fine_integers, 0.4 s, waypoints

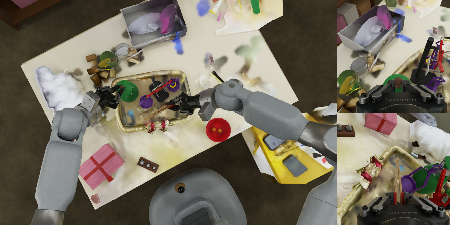R 554 -149 132, 29 65 -70, 86 14 49, 19. L 697 -27 199, 26 -59 -76, -91 -41 1, 13. Camera 469 -108 1263, 5 -3 -100, -47 -88 0
55394,-14860,13196,-15979,-22529,-11467,1915,69667,-2724,19928,22191,-14242,8137,1295

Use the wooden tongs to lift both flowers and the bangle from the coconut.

55710,-13396,8118,-17067,-18937,-10850,0,69648,-2873,19932,22172,-14278,8136,0
